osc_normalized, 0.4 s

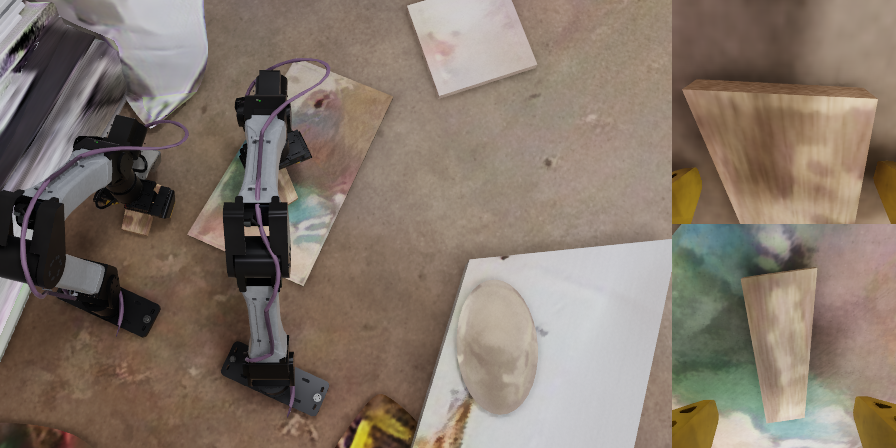R 369 -16 77, 1 1 -100, 75 -66 0, 71. L 201 218 13, 0 0 -100, 19 -98 0, 93. Camera -55 -325 1353, 27 12 -96, 41 -91 0

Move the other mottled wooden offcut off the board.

[-0.009, 0.002, -0.218, -0.003, 0.005, 0.010, -0.39, 0.010, 0.001, 0.076, 0.000, 0.000, 0.000, -1.00]
